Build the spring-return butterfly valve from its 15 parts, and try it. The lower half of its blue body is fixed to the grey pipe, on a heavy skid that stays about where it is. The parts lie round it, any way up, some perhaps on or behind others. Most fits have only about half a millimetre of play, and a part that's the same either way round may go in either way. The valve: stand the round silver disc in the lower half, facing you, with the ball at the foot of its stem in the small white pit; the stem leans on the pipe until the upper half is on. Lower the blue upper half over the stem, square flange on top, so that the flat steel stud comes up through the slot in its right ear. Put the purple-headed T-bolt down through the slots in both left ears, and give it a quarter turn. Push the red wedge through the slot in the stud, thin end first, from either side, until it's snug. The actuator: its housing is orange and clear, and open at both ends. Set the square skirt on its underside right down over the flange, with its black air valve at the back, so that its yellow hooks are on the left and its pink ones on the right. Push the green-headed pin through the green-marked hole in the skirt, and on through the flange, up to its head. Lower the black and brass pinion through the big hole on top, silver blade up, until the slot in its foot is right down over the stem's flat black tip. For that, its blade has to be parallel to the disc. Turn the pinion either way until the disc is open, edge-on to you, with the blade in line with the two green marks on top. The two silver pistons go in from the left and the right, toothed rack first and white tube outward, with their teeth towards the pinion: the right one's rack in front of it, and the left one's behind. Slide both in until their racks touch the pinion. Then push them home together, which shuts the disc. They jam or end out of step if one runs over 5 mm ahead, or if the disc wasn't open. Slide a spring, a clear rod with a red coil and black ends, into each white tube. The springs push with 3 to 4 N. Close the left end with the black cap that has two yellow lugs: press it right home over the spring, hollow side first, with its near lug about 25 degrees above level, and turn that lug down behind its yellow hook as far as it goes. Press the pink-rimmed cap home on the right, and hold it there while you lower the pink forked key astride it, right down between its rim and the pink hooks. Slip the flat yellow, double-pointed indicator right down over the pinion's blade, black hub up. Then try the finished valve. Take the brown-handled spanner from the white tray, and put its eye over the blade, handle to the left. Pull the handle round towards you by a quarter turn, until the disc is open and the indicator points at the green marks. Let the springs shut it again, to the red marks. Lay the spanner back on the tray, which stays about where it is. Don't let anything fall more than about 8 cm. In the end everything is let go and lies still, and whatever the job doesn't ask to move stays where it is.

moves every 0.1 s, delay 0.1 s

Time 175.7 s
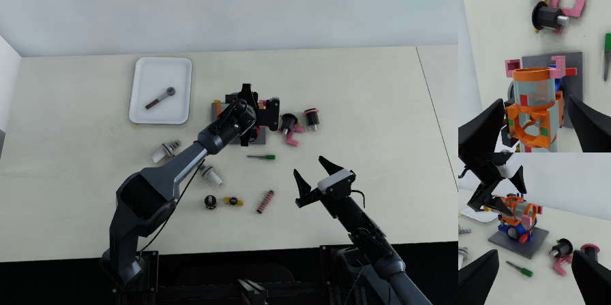C570 R554697315456526586589500546073 L520706355526585546498549413073

R507498514494508505470 L490486489499495490500
R513498524488514508482 L482475480500491481500
R518501531483518511500 L477466474500489474500
R520506535477522514500 L467462466501485467500
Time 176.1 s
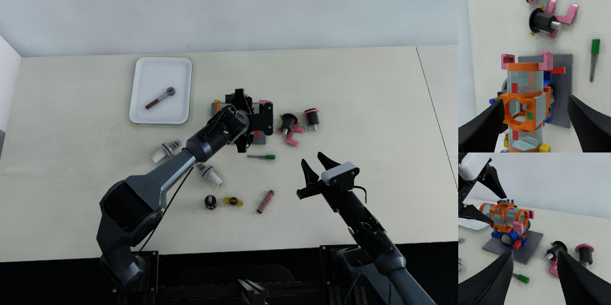C570 R556694320462528588593507537043 L517701348534582546508547412073

R520510536474525517500 L460461460501482463500
R517514533471526519500 L452468457502478461500
R511518528470525520500 L447475457502476461500
R504524521468523521500 L441487460503474462500
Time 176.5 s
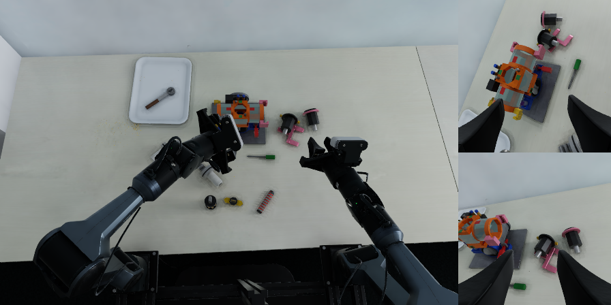C570 R562695333480547586595529506043 L503690332552564556543537418073

R499529516467522522500 L437495462504473464500
R494532510468521523500 L438504468504474467500
R492535505468521523500 L440509473504475471500
R492538500468522523500 L449511480504478476500
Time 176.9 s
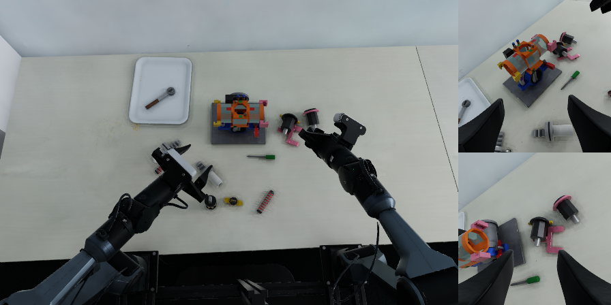C570 R561702339486571569583546470043 L483691316554541574575517436073

R491539497469523523500 L456512485505481481500
R489539495469523523500 L467509491504486486500
R487539493469523523500 L474506495504489490500
R484536492469523523500 L485501500503493494500
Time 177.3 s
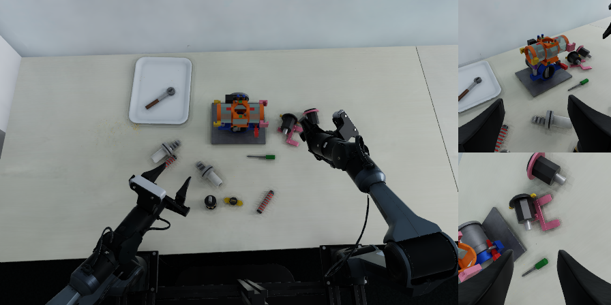C570 R559714340482587547559547435043 L470695309546528584587501452073

R481534491469523523500 L492498503503496498500
R479530491469522523500 L496496504502497500500
R477528491469522523500 L497496504502498500500
R476523492470521522500 L497496503
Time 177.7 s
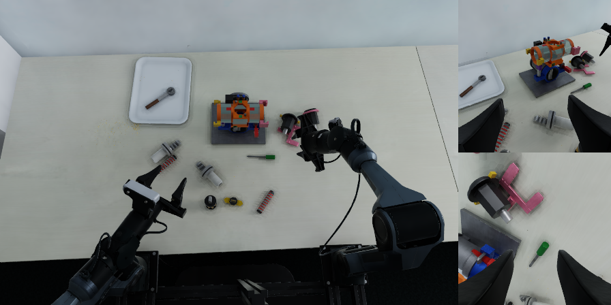C570 R553724339470593523529532410043 L467696308544525586589498455073

R476519493472519521500 L497496503503499501500
R478515494476516518500 L498497503
R480513494480513515500 L499498502
R482514495487508510500
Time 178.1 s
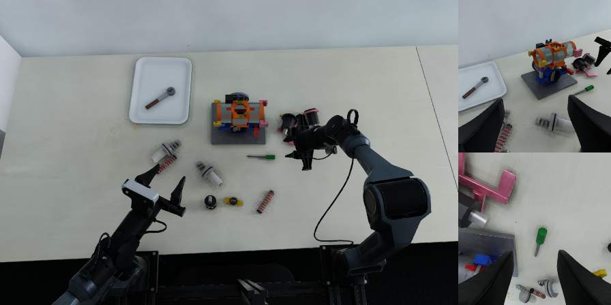C570 R547729338456589506505509401043 L467695309543523587590499456073

R484516496493503506500
R488512496496501503500
R492507496
R495504496
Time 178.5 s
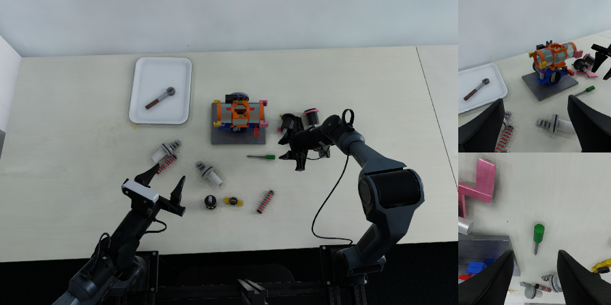C570 R544733338451587502499502400043 L467695309543523587590500456073

R496504496
R496504496
R496504496
R497503496
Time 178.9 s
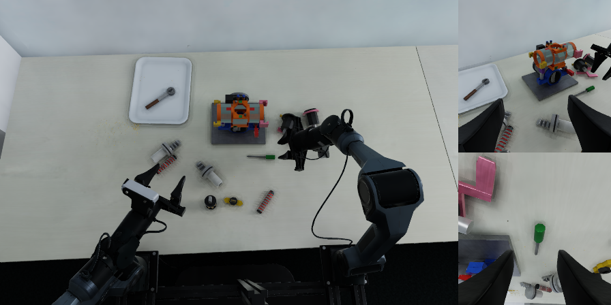C570 R543733338451587502499502400043 L467695309543523587590500456073

R498503496
R499502497
R500502497
R500501498
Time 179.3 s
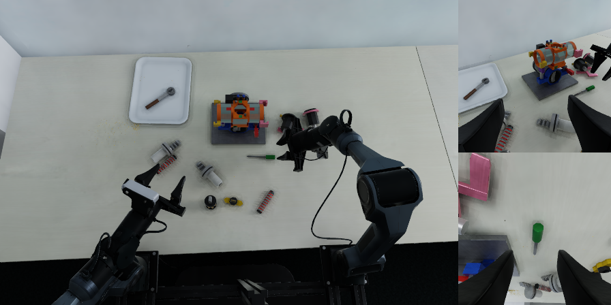C570 R543734337450587501499501400043 L467695309543523587590500456073

hold
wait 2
R495510500499502498500
R490518500499504496500
R489520500499506495500
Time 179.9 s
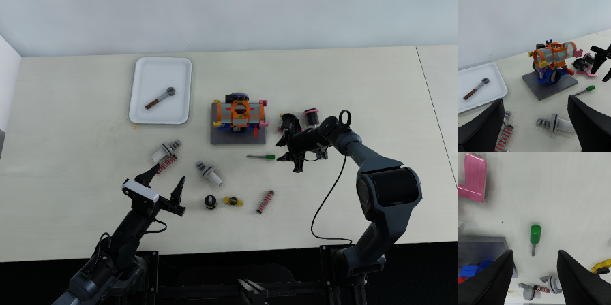C570 R542735337451587500499500400043 L467695309543523587590500456073

R491518501499505497500
R493515502500503498500
R495513502
R495510502
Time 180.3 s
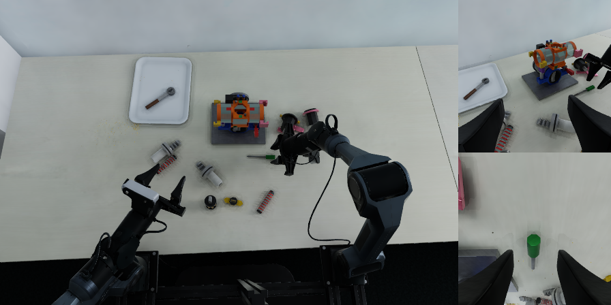C570 R538741336455589501495499400043 L467695309543523587590500456073

R496509502
R496507502
R496507502
R496507502
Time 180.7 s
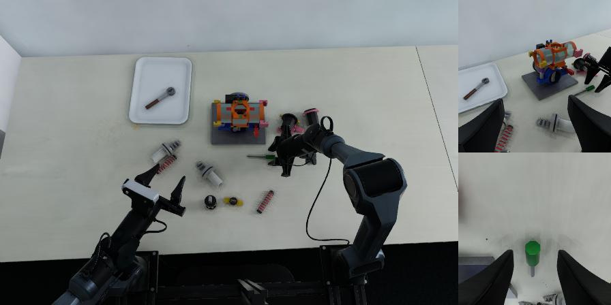C570 R537744336455589501495499400043 L467695309543523587590500456073

R497506502
R499503502
R500501501
R500501501
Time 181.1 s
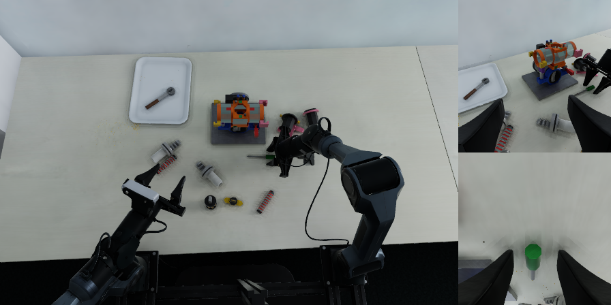C570 R536746336455589502495499400043 L467695309543523587590500456073

hold
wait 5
R500501501500500500460
R500501501500500500460
R500501500499500500473
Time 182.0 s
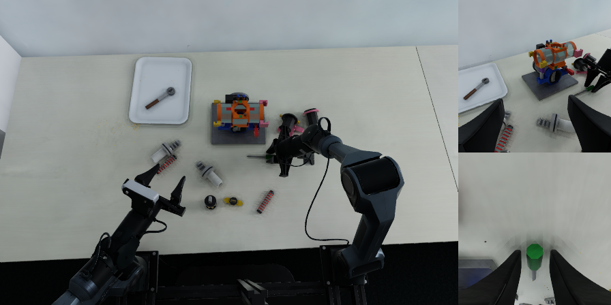C570 R536746337455589502495500400020 L467695309543523587590500456073

R500501499499500500488
R500501499499500500488
R500501499500499500488
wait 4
R501490499499500500490
R502479499
R502468495504493499490
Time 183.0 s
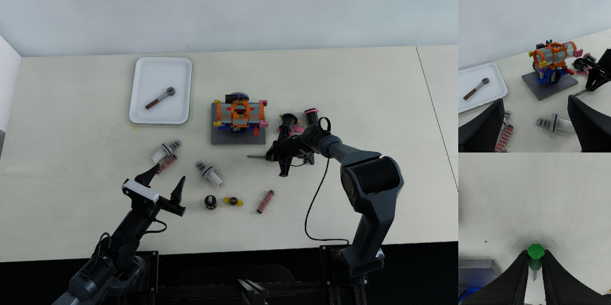C570 R536746337455589502494499400013 L467695309543523587590500456073

R501457493510484498490
R501454489517474496490
R502456484520467493490
R504460480522463491490
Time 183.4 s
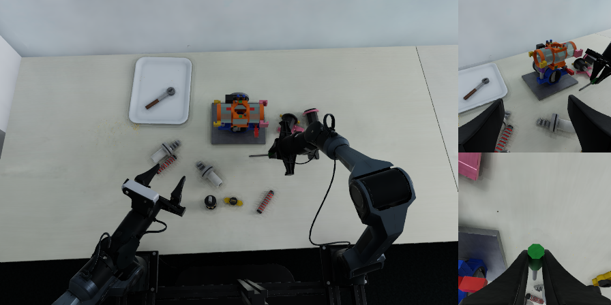C570 R537735335457590505511510401013 L467695309543523587590500456073

R506462477523461490490
R508465477523461489490
R509466477523461489490
R510468477523461488490
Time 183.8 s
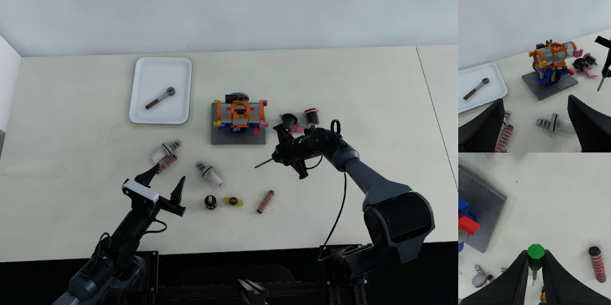C570 R538724329463592511551530420013 L467695309543523587590500456073

R511469477523461487490
R513470477523462485490
R514471477523462485490
R515473477523463484490
